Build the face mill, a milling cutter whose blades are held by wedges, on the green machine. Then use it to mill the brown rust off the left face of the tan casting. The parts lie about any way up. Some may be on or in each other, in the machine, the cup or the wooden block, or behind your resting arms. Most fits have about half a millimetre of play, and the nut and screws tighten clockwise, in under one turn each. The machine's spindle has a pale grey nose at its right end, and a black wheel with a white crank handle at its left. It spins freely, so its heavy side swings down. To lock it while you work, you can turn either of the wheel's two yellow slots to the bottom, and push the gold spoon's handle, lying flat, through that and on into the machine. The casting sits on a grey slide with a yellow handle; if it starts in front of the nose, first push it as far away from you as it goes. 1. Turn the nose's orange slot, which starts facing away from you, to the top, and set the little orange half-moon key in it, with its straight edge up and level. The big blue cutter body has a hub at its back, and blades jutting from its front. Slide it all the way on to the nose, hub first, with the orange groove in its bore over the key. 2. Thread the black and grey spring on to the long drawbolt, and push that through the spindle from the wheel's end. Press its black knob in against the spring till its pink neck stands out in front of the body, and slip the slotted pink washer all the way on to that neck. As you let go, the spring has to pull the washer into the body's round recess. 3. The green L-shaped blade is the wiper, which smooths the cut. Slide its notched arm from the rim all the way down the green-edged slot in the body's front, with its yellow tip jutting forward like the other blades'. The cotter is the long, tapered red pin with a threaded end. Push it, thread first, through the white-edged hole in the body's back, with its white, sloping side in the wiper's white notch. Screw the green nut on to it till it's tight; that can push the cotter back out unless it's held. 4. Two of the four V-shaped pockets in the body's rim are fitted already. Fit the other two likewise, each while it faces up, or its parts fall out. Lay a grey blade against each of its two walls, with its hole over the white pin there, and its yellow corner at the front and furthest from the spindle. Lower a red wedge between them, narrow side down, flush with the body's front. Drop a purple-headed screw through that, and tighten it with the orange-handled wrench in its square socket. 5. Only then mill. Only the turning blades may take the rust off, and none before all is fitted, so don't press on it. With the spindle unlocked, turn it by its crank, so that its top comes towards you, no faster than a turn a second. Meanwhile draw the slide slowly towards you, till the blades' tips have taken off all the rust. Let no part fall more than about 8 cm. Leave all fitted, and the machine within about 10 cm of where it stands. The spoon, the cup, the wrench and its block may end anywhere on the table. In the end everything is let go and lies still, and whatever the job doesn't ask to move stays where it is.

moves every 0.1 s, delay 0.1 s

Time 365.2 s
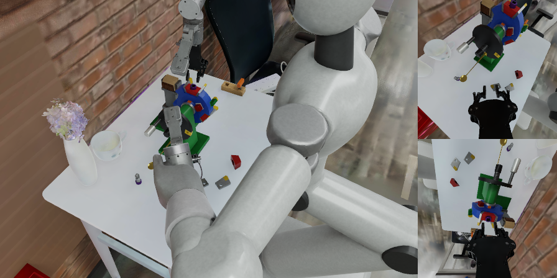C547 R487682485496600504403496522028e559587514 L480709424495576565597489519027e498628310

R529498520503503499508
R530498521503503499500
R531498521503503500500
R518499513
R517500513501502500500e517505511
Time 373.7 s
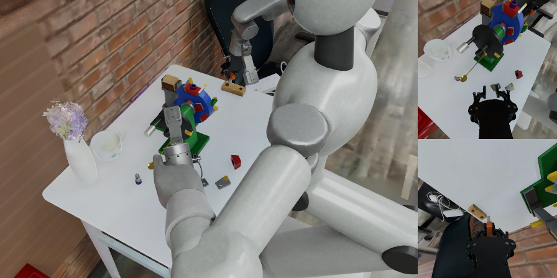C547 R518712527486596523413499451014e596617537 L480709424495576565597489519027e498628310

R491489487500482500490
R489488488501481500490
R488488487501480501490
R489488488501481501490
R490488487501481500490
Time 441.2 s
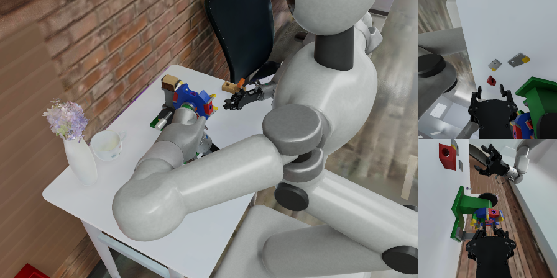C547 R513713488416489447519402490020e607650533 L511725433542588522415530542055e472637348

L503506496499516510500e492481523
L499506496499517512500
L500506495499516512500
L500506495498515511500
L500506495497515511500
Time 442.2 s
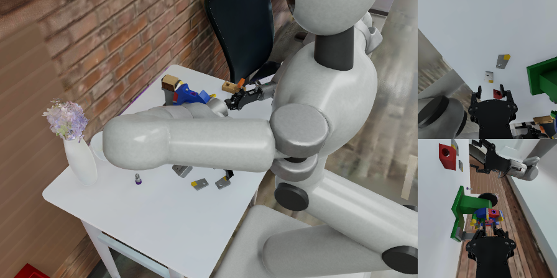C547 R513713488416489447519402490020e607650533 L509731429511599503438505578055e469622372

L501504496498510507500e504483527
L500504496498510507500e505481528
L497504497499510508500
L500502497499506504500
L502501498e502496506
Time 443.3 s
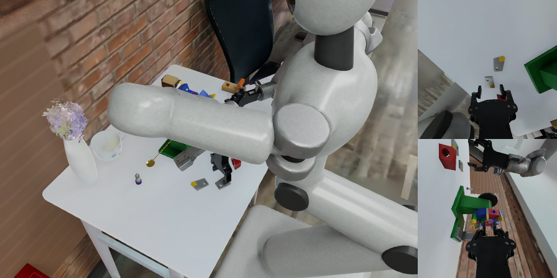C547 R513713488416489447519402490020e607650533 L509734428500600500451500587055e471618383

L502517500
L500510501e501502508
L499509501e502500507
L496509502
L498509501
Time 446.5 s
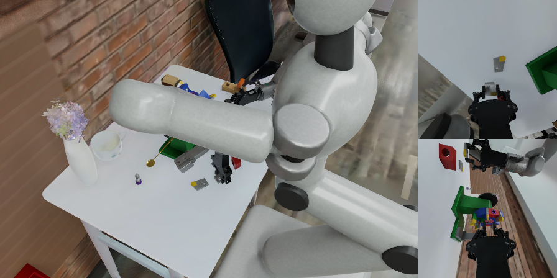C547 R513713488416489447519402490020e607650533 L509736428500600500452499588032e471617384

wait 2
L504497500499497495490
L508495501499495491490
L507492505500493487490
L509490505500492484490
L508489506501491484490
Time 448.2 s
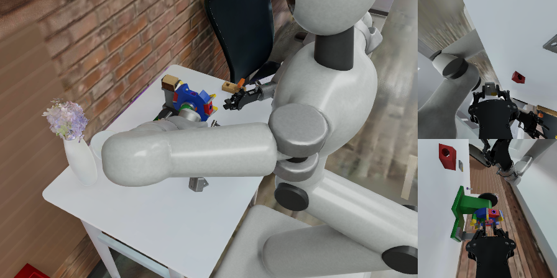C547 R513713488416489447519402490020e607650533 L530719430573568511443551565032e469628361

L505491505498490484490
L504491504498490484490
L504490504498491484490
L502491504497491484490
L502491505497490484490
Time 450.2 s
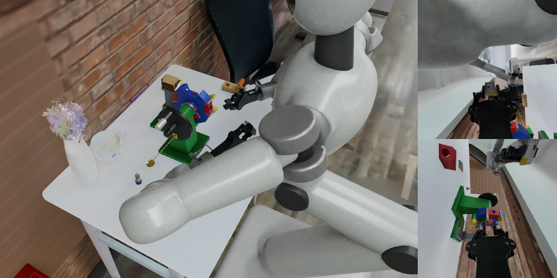C547 R513713488416489447519402490020e607650533 L529691441574476563516597519032e475650346

L493493502494493483490
L492494502493493483490e509510487
L492494503493494483490e510510486
L491495503494494485490
L493497502495496487490
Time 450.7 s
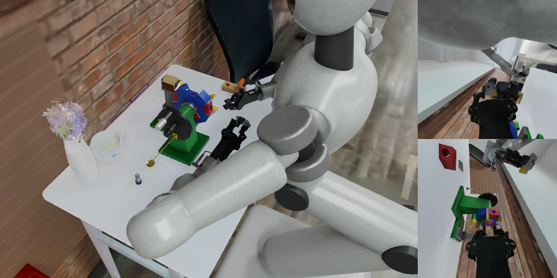C547 R513713488416489447519402490020e607650533 L524687443556464575542590512032e478653341

L494498501496497490490
L498500500497498495490
L499501500497499495490e507507491
L497500501497498493490e508508490
L494499501497497492490
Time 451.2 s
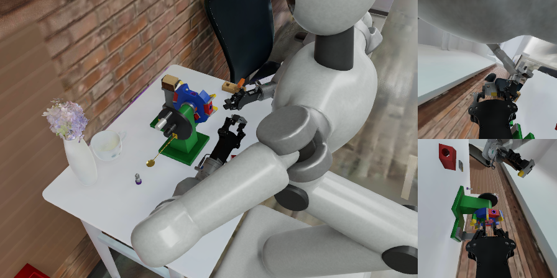C547 R513713488416489447519402490020e607650533 L521686444547461579554584509032e480655339

L495500501497498492490
L497500501498498494490
L501502499498499497490
L502502499e504503495
L501502499e503503496
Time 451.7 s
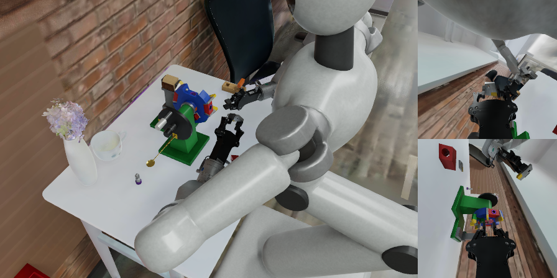C547 R513713488416489447519402490020e607650533 L519685444541460582560579508032e481656337

hold
hold
hold
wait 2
L495500501498499494490
L489499503496497487490
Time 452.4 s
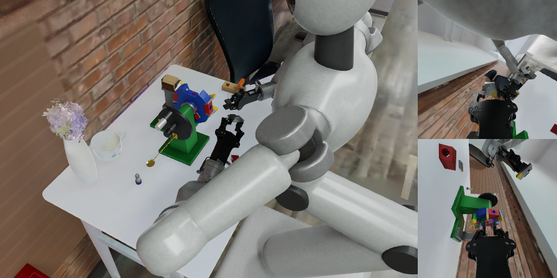C547 R513713488416489447519402490020e607650533 L519685444539459583563577508032e482656336

L487500503494496483490
L487501502493497482490
L486502502493497483490
L485502502493497483490
L485503502493497483490e502497495
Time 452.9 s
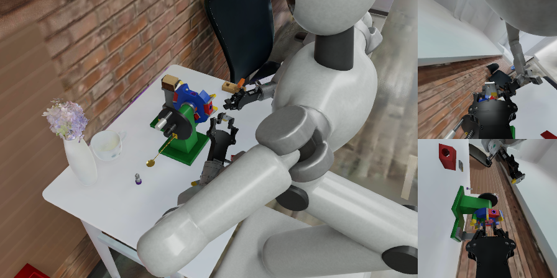C547 R513713488416489447519402490020e607650533 L511685446522460589582557505032e483656335

L485503501493497483490
L486503501494497482490
L487504501494497482490
L487505501494497483490
L487506500495498483490
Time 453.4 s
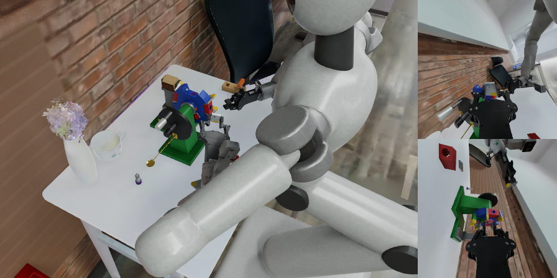C547 R513713488416489447519402490020e607650533 L502688447502468595597524506032e482654335

L488507500495498482490
L489507500495498482490
L490507500496498482490
L490508500497498482490e501499497
L491509499497498482490e503500494
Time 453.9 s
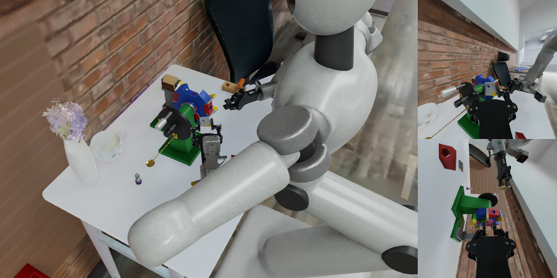C547 R513713488416489447519402490020e607650533 L496692447490477597599495509032e480651336

L489509497497497482490
L491510498497498482490
L492511499498499482490
L493512498498499482490e501499498
L494512498498499482490e505502491
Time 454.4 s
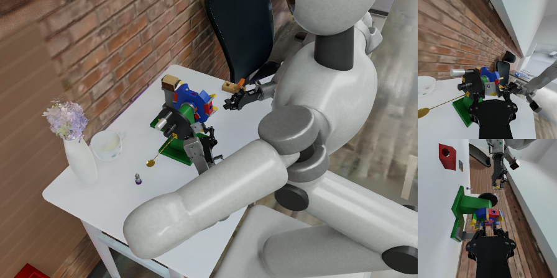C547 R513713488416489447519402490020e607650533 L490698447479489597590459515032e479649338

L491512495499497481490
L493512496499497482490
L493513496499497482490
L494513495500497482490e516509478
L494512494501496482490e520511475
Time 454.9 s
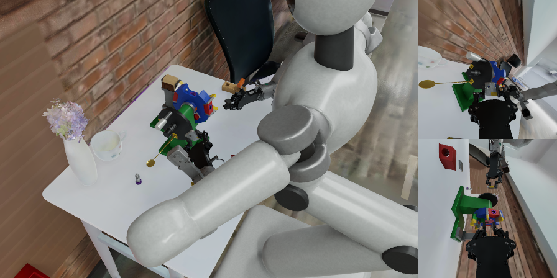C547 R513713488416489447519402490020e607650533 L487705445473499596570431520032e481650334

L492513492501495481490
L494512493501496481490
L495511493501496482490
L496511492502495482490
L496511492503495482490
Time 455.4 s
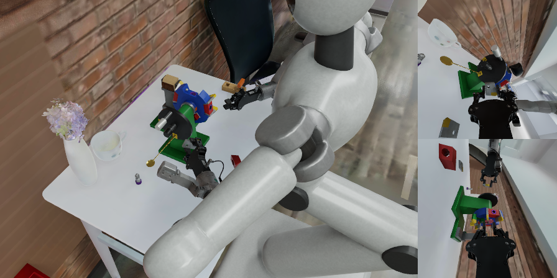C547 R513713488416489447519402490020e607650533 L483712441466509594540411523032e487653326

L497512492503495482490
L497511491503494482490
L498511490503494483490e514506488
L499510490504494483490e516506487
L498512488504493482490
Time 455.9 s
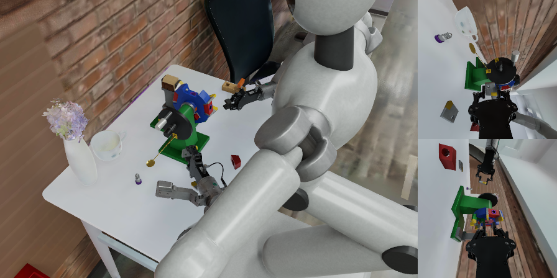C547 R513713488416489447519402490020e607650533 L483717438461515591510403520032e491655322

L499510490503493484490
L500506494502496490490
L500504495502497492490e513504490
L498505494502496491490e519506487
L499507493501496491490
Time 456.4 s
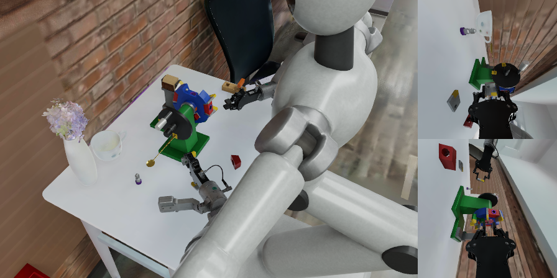C547 R513713488416489447519402490020e607650533 L482722434457520588484402515032e498657318

L500506494501497492490
L500506494502497492490
L499506494502496492490
L499507493501496493490
L500504496500498496490
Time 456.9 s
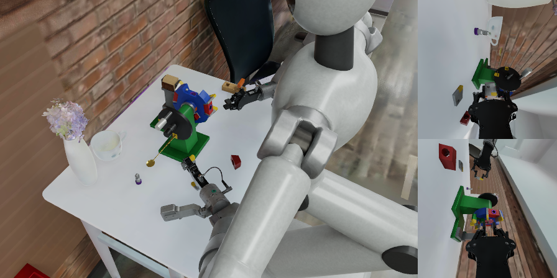C547 R513713488416489447519402490020e607650533 L482724432456523587471405511032e505659313

L500502498
hold
hold
hold
R498500496497501497500
R496499492494502493500
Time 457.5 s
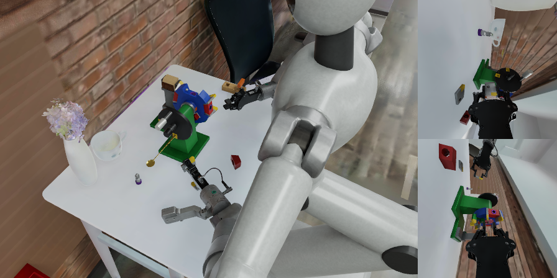C547 R513713488415490448518402491020e608649533 L482724431456524586469406511032e507660312

R495497487491503489505
R494497485489504487505
R494496483488505486500
R494496483488505486500
R494495482488504486500
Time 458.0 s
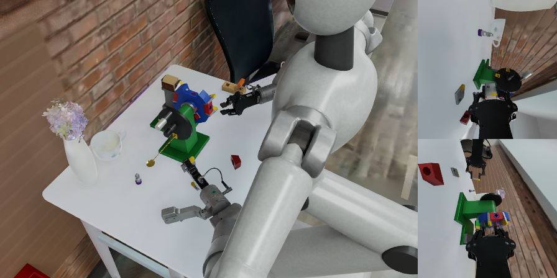C547 R510713482411500455496400508024e610647533 L482724431455524586469406511032e507660312

R493495482488504486500
R493494483488504487500
R493494483488504487500
R493495483488504487500
R492495483489505487500
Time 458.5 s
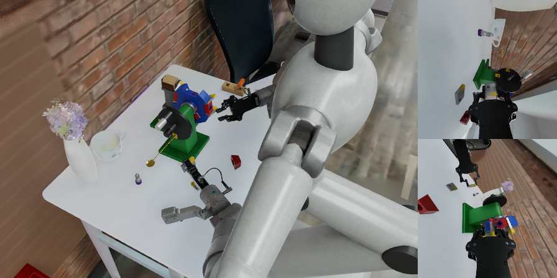C547 R507712473409515461472409531024e612645533 L482724431455524586469406511032e507660312

R492496483489505487500e502503499
R493496481488504487500e501505499
R495499481488504486500
R494498480488504486500
R492497481488504487500
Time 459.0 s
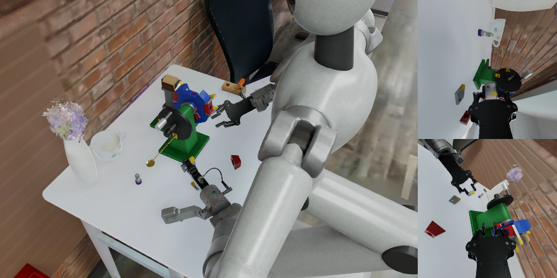C547 R503712465412533465452431554024e611646533 L482724431455524586469406511032e507660312

R491497481488504488500
R491498481489504487500
R492498480489504487500
R492498480488504488500
R492499480488503487500
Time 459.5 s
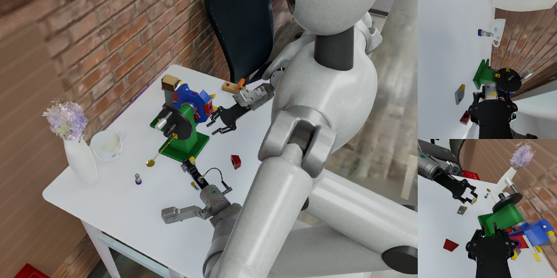C547 R500713457419546465444455570024e606650533 L482724431455524586469406511032e507660312

R491499480489503487500
R491499480489504488500e485518495
R492500480488504487500e485519494
R493503481488504486500
R491503482488504487500
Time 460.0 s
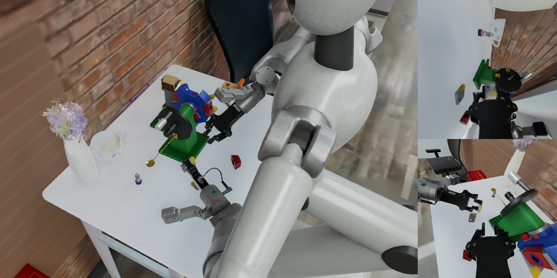C547 R497714448429558460443487581024e598657532 L482724431455524586469406511032e507660312

R491502483489504488500
R494501490494503492500
R495500491495502494500
R495501491494503493500
R495501492495503494500
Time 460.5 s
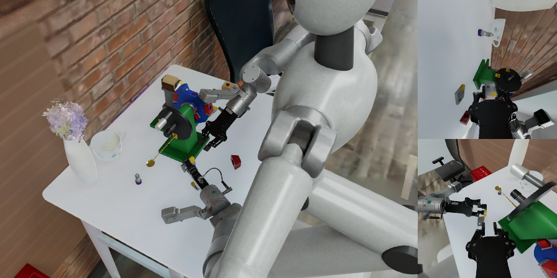C547 R494716441439564454449512585024e591662529 L482724431455524586469406511032e507660312

R496501493496502495500
R497501495497501497500
R497501496497501497500
R497502495496501495500
R497502494496501495500
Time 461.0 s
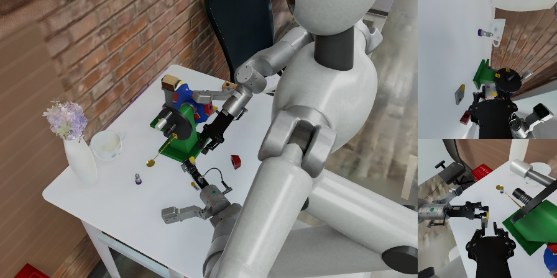C547 R493716439442565451452521585024e588665528 L482724431455524586469406511032e507660312

R497500495497501497500e497508494
R498500498e499507496
hold
hold
hold
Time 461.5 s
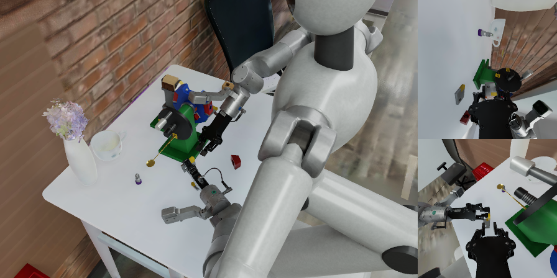C547 R492717437444566450454525585024e586667526 L482724431455524586469406511032e507660312

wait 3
R494506495
R489510492501501499500
R490511491
R492509492
R494508494
R495505494
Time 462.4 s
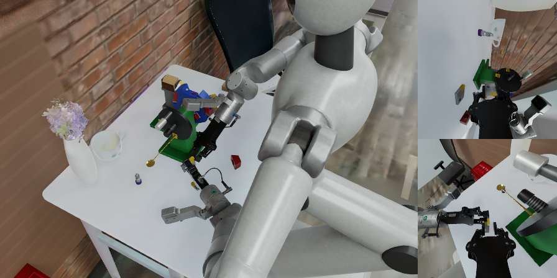C547 R487721434444567451455525586024e582670523 L482724431455524586469406511032e507660312

R496504495
R497504496
R497505496
R497505496
R497504496
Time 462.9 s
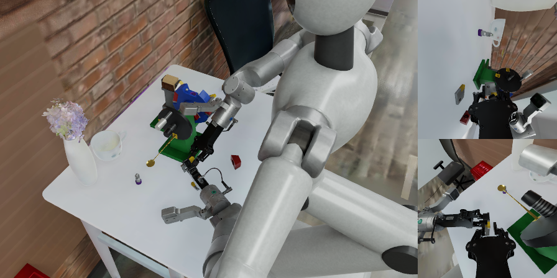C547 R485723433444567451455525586024e580672521 L482724431455524586469406511032e507660312

R499502498500500500475
R500500499500500500475
R500500499500500501486
R500500500500500501494
R500500500500500500494
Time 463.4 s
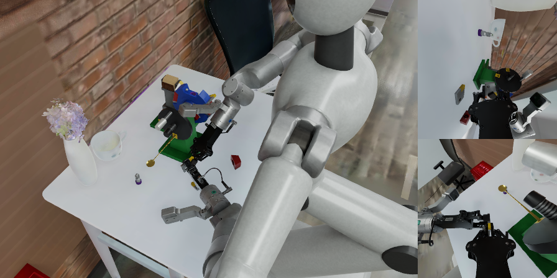C547 R485724432444566451454525585007e579672521 L482724431455524586469406511032e507660312

R500500500500500500494
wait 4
L500500500500500500518
L500500500500500500518
L500500500500500500515
hold
hold
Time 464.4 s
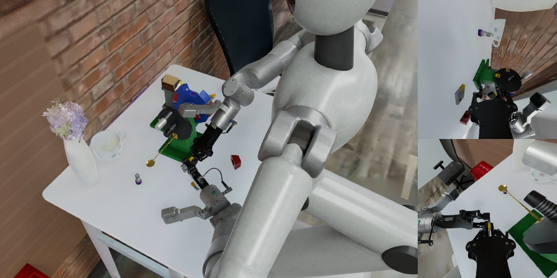C547 R485724432444567451454525585007e579672521 L482724431455524586469406511048e507660312

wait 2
L503499494
L506497488
L508496486
L508497487e509492491
L507498489e511494492
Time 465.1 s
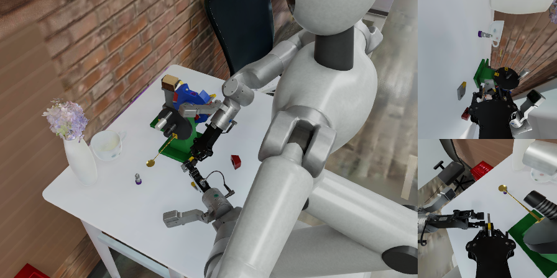C547 R485724432444567451454525585007e579672521 L484723427456524586469405510048e508656310

L505499491
L504499493
L503498494
L503498494
L504498495e508497495
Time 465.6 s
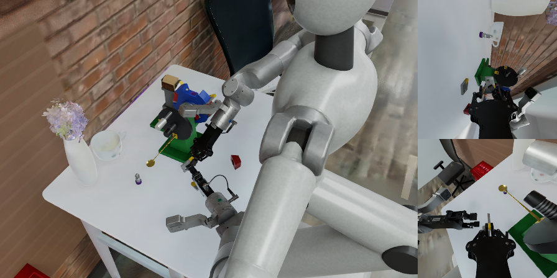C547 R485724432444567451454525585007e579672521 L486722423455524586469405511048e511654307

L504499494e509497495
L502500496
hold
hold
hold
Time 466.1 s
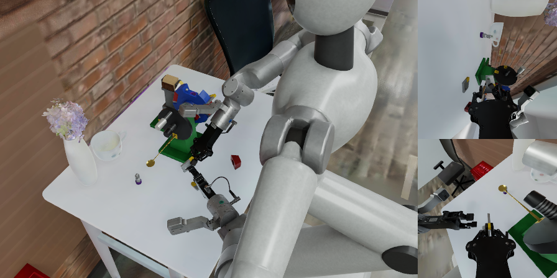C547 R485724432444567451454525585007e581671522 L487722421455525586469406511048e513653306

hold
R507487502499499500494
R513475503499498500494
R518462510499495502494
R521454515499493502494
R518454527499492502494
R515456533498491503494e532468519
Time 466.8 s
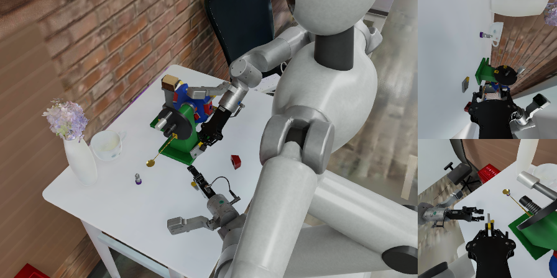C547 R493707435448564443447528580007e587664528 L487722421455525586469406511048e513653306

R510462543498491504494e534467516
R508466546497490503494
R505468551498491503494
R503468553498491504494
R498479548498492503494
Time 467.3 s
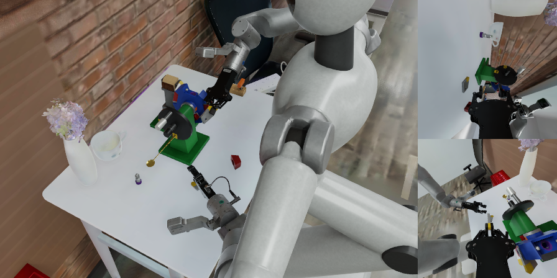C547 R501686457460556427428529563007e600647535 L487722421455524586469406511048e513653306

R492489544499494502494
R492493538498493502494
R494496524499496501494
R492501523499497501494
R491504528498494501494
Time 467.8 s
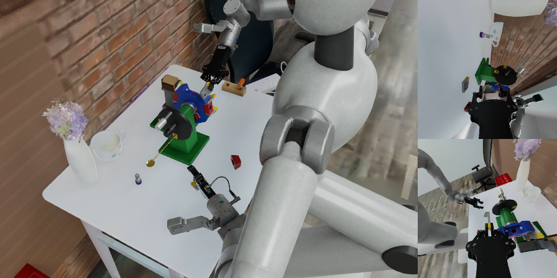C547 R498682474466552422420528553007e600644536 L487722421455524586469406511048e513653306

R487506535497494501494e480509499
R491503521498496501494e486507499
R489509513
R488514512499498500494
R488515512
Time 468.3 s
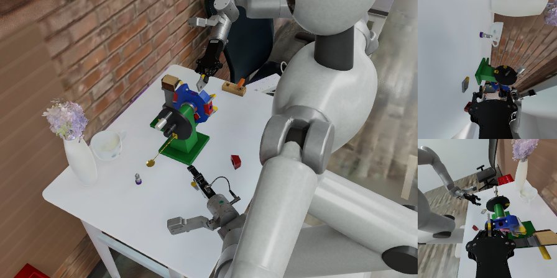C547 R493686486471550418416528547007e593646535 L487722421455524586469406511048e513653306

R490512509499499500494
R492509508
R493508506500499500494e489496500
R495506504e491494501
R495503504
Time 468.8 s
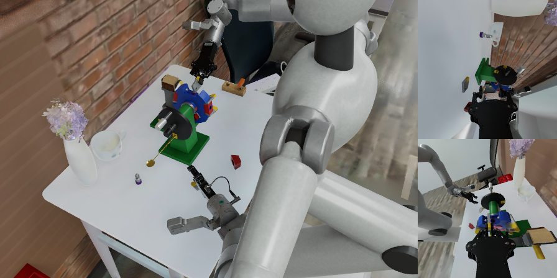C547 R490690489472549417415529545007e588647535 L487722421455524586469406511048e513653306

R494502503
R494503502
R494504502
R494504502
R497503501e494492501
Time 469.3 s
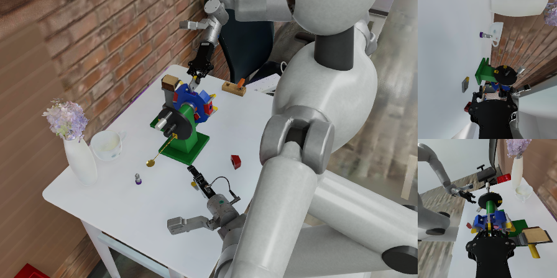C547 R487691491472549417415528545007e585647535 L487722421455524586469406511048e513653306

R499502499e496491502
R499500502
hold
hold
hold
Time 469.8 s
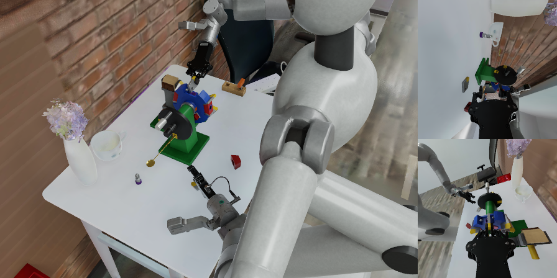C547 R487692491472549417415528545007e583645535 L487722421455524586469406511048e513653306

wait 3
R499501500
R497502499
R496503498499499499494
R495503497
R496502498
R498501499e495492501
R498501499e495491501
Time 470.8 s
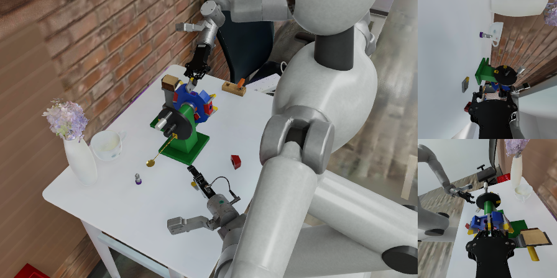C547 R485693491473548416415530544007e581645534 L487722421455524586469406511048e513653306

R496500502
R496500501
R497500500
R497500500499499499494
R496501501499499497494
